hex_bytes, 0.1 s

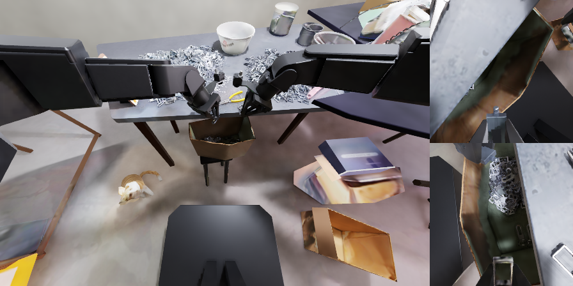R 101 364 330, -46 89 -4, 11 10 99, 13. L -2 372 321, 45 89 0, 66 -33 -67, 12. Base. Camera 391, -1 87 50, 100 1 0

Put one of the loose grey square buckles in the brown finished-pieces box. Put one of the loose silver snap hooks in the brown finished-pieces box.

7FA7EC80A7FA8147ECED07E881C8197EB7FE7F4F0D800800800
